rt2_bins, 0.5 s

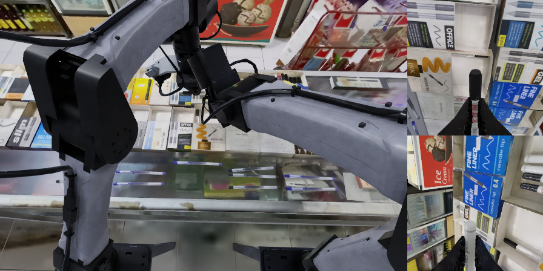R 405 -38 126, 71 -7 -70, -71 -2 -71, 11. L 407 34 131, -2 -10 -99, 100 4 -2, 8. Camera 57 7 558, 45 1 -89, 2 -100 0

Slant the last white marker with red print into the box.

0 127 128 127 128 128 128 251 128 128 131 127 126 128 147
